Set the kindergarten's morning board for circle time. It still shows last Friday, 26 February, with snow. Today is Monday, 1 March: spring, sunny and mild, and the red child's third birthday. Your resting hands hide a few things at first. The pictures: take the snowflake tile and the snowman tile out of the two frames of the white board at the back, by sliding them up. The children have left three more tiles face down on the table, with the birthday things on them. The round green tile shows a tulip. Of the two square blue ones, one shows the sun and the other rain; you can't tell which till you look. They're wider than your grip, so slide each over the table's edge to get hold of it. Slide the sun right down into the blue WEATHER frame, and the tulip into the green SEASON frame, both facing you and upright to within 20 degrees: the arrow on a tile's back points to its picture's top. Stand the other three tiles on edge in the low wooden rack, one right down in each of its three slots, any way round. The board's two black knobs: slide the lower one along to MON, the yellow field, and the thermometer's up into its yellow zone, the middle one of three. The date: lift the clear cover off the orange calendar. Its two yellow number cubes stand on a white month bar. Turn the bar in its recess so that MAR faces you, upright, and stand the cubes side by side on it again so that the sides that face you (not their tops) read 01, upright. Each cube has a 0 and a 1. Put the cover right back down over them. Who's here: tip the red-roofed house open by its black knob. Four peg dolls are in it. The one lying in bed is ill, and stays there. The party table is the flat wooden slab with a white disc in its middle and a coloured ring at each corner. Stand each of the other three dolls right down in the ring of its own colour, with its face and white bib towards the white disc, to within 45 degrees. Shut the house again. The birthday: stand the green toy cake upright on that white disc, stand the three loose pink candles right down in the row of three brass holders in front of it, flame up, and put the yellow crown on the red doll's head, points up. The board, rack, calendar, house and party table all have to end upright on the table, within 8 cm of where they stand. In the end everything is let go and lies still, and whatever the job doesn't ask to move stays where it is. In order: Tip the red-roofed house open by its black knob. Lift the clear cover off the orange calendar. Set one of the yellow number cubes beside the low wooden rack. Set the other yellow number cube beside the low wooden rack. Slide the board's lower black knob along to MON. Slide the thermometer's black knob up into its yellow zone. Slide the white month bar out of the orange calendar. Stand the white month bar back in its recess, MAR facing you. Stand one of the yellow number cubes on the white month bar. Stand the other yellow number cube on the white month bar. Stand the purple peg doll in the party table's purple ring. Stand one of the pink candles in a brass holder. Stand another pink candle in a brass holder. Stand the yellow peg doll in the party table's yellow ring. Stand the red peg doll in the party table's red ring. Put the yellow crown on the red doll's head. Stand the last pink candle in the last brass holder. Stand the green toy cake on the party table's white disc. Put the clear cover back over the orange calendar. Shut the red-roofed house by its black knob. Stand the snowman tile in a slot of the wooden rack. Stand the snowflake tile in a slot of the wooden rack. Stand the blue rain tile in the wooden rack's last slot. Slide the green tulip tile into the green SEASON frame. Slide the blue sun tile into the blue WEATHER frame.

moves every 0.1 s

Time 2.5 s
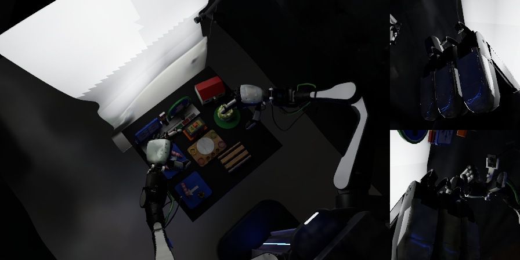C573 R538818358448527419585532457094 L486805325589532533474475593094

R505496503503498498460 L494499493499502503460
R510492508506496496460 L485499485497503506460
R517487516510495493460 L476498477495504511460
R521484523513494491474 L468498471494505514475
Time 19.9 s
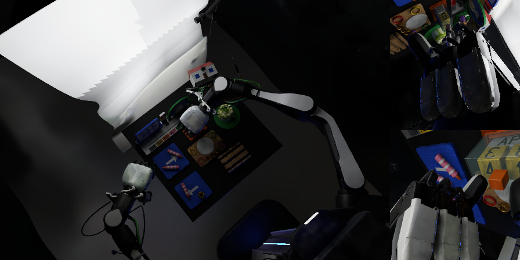C573 R499827354522594473577500563024 L458804290561579491515499599043

R499502500500500500474
R500501500500500500474
R500500500500500500485
R500500500500499500490
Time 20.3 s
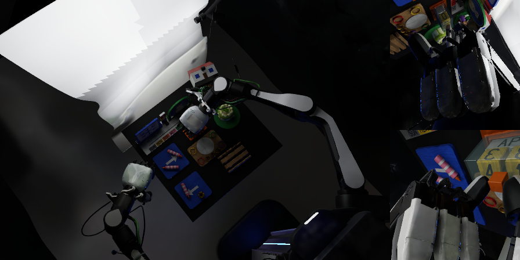C573 R499828354522594473577500563013 L458804290561579491515499599043

R500500500500500500490
R500500500500500500490
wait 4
R501495501
R501490502
R501479501
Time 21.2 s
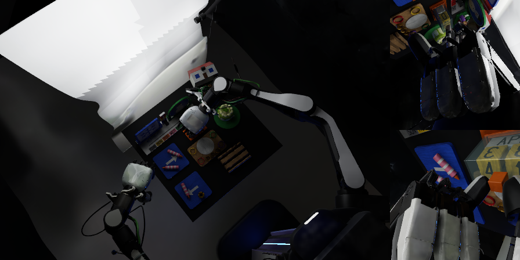C573 R499826354523594474577499564013 L458804290561579491515499599042

R499468502
R498460502
R499459502
R509461500500498506491
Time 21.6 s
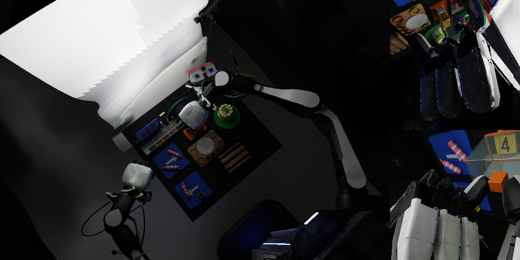C573 R499813353522594474577500564013 L458804290561579491515499599042

R518464498500496510491
R532478500499497510491
R540491503499498509491
R545497504499499507491
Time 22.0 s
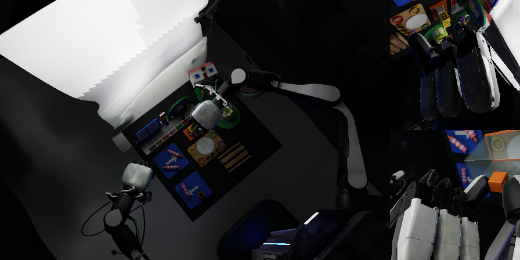C573 R509805350512596474571510570013 L458804290561579491515499599042

R535499505499500504491
R534502505499502503491
R535503504499503504491
R541505500498502503491
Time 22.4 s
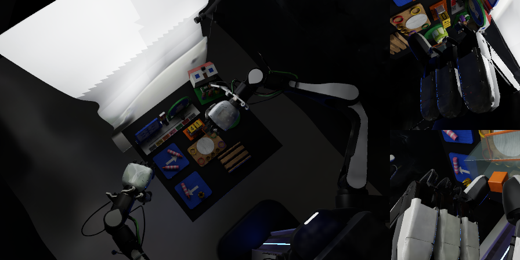C573 R521806350506596473570515570013 L458804290561579491515499599042

R532504504
R532506507500504499491
R533509505500504499491
R538511502499503499491
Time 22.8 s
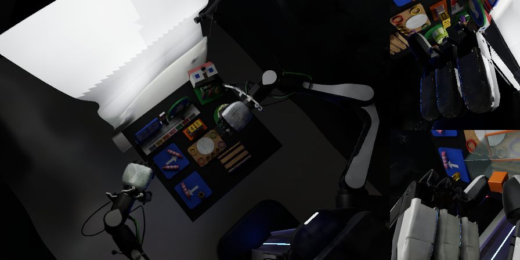C573 R533810350506596473572515568013 L458804290561579491515499599042

R530509504500503499491
R530510505500504496491
R531513503500504495491
R535515502500503495491
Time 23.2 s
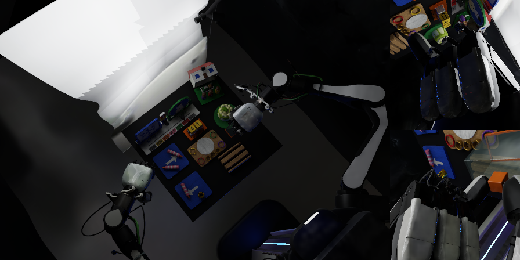C573 R544815351509596473575511565013 L458804290561579491515499599042

R527511503500502496491
R526512503501503495491
R525513502501502494491
R526514500500501493491
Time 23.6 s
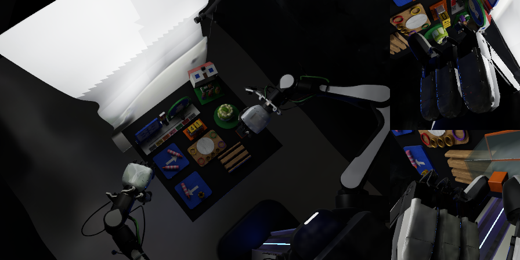C573 R554820352516595474577505564013 L458804290561579491515499599042

R521512501500501495491
R514508500500501497491
R509508500500501497491
R506508500
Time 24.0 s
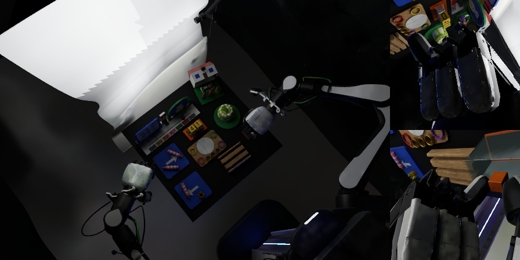C573 R559824352520594474577501563013 L458804290561579491515499599042

R504508500
R504508499499500498491
R503507499
R502507499
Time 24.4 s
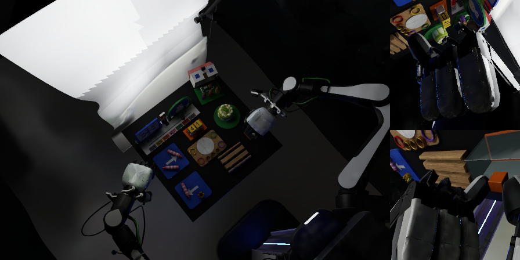C573 R561827352522594474578499563013 L458804290561579491515499599042

R501506499
R501506499
R500504500
hold
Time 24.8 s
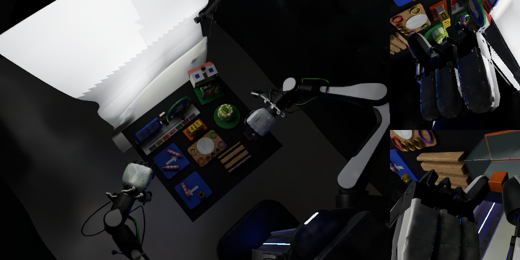C573 R562829352522594473578500563013 L458804290561579491515499599042

hold
hold
R499500499500500500519
R499500499500500500519
R499500500500500500513
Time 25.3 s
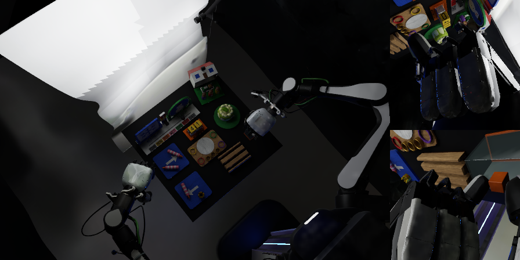C573 R561829352522594473578500563018 L458804290561579491515499599042

R500500500500500500509
R500500500500500500507
R500500500500500499506
R500500500500500500505
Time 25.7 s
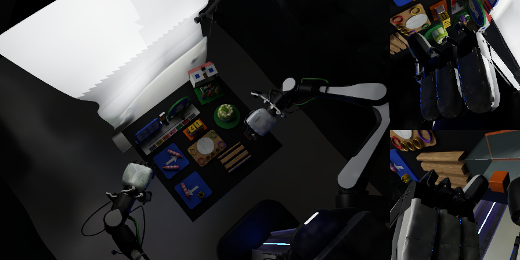C573 R561829352522594473578500563022 L458804290561579491515499599042

R500499500500500500505
R501495500 L502501512501499500500
R501491500 L504503524502498501500
R501487503500502501500 L505503534503497502500
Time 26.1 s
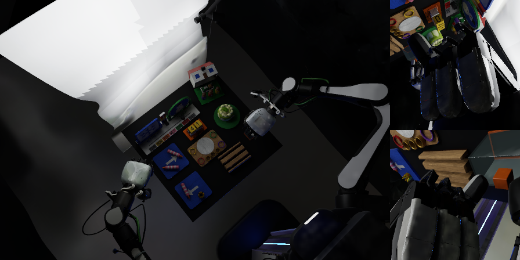C573 R561827352522594473578500563022 L457804294560580495511498599042

R502484508499504500500 L506503541504496502500
R503483511499506499500 L507503543504496502500
R502485514498508500500 L509504542503495502500
R502487518497511500500 L510504542504495502500
